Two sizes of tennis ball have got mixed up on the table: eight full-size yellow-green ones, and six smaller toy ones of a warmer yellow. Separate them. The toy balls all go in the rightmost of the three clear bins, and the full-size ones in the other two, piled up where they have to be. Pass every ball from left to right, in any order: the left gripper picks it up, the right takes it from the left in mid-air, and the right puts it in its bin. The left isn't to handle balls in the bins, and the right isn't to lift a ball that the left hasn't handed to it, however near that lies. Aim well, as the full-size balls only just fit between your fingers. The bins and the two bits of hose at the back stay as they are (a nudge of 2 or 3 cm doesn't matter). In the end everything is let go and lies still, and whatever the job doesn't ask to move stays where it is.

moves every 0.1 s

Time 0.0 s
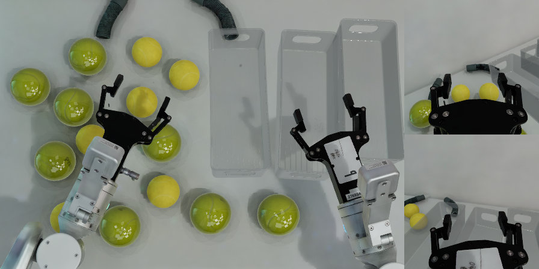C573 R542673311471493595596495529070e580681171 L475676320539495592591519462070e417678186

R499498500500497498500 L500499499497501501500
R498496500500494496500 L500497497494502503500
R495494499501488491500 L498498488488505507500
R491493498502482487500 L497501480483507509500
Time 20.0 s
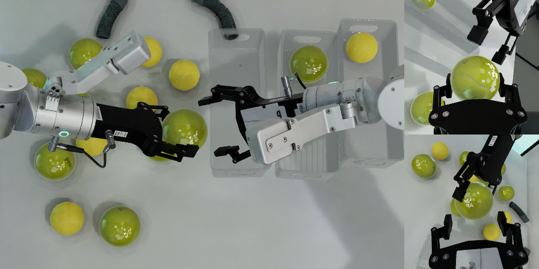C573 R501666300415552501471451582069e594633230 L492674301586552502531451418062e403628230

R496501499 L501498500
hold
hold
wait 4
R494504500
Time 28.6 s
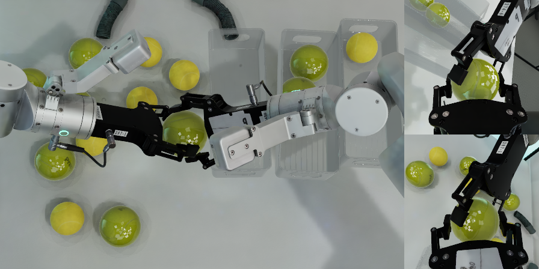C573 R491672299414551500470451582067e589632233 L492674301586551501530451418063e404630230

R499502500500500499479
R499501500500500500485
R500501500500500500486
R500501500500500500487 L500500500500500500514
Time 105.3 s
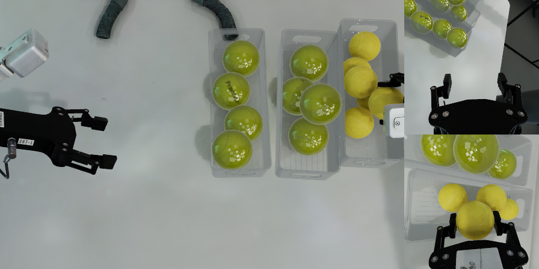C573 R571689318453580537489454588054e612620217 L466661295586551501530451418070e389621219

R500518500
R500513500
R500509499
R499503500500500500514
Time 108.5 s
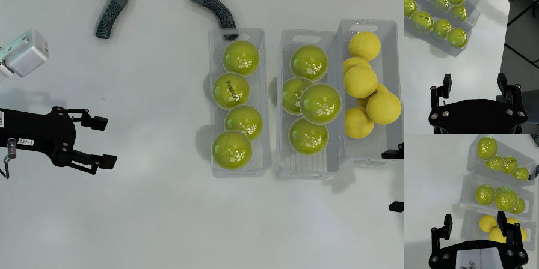C573 R563667282435572524481454587068e626613190 L466661295586551501530451418070e389621219

done
